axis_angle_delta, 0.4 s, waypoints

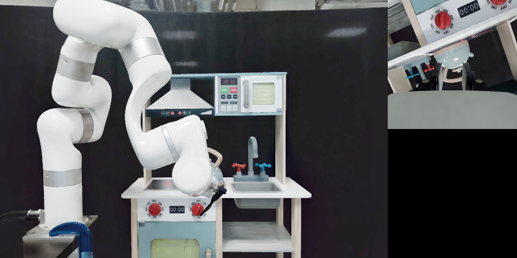R 361 11 60, 1 96 -28, -92 12 37, 27. Camera 377 -864 248, -3 100 -4, 100 3 -1

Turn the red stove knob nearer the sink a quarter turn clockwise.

done
